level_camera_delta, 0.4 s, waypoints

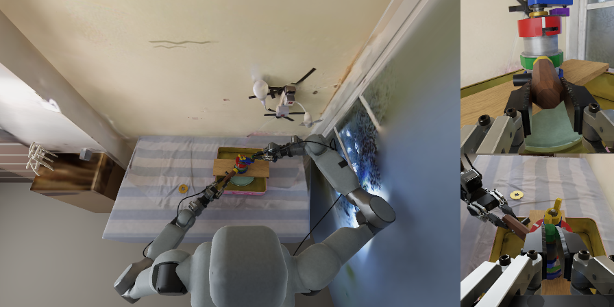R 106 1029 473, -87 49 4, 4 0 100, 14. L -37 1168 401, 71 0 71, 71 1 -71, 26. Camera 1293, -1 90 43, 100 1 0

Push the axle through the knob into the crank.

R472502465499499500486 L500500500500499500486
